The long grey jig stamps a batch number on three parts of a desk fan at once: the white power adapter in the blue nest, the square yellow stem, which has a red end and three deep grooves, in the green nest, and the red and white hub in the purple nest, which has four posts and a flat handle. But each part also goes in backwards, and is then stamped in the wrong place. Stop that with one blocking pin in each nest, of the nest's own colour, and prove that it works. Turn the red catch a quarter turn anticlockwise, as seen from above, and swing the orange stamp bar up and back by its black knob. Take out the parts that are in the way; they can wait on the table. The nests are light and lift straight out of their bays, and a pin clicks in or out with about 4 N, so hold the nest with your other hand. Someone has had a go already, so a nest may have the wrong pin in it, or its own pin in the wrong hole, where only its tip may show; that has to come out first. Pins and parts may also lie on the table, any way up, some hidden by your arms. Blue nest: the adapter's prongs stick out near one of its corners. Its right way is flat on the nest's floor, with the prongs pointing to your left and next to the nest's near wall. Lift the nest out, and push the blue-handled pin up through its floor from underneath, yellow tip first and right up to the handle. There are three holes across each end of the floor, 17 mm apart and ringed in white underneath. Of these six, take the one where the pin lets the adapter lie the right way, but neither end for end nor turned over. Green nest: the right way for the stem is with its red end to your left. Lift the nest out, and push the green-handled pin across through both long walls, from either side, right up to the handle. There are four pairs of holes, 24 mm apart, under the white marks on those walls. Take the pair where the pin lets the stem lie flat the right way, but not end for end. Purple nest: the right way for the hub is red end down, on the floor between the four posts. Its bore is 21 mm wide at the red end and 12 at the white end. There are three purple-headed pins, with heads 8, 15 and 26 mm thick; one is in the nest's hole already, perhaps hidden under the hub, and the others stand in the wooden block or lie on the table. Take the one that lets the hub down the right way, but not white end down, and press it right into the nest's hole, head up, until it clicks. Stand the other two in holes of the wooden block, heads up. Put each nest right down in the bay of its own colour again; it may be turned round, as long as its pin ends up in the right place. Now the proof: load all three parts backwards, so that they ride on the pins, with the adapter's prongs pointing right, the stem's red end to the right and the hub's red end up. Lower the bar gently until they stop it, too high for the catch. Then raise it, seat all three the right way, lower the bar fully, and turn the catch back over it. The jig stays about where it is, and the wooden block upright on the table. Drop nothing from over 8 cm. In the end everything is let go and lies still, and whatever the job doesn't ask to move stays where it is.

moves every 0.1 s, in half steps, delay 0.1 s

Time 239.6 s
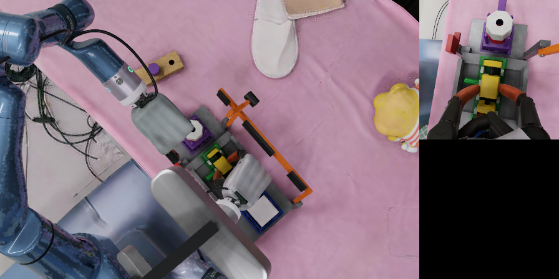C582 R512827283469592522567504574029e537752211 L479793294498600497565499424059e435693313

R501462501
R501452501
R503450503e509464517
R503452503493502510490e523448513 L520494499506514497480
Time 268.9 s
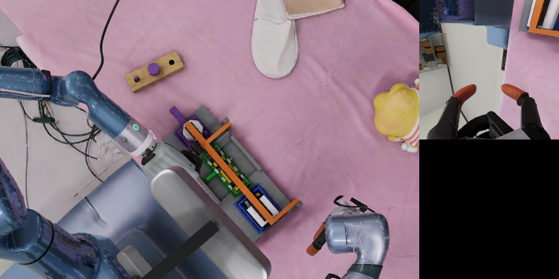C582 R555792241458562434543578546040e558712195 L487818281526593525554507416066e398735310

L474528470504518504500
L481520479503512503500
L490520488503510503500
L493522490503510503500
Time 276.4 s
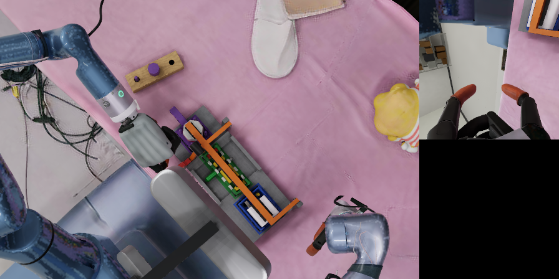C582 R555792241458562434543578546041e558712195 L477812295528593524536514408067e401726313

done
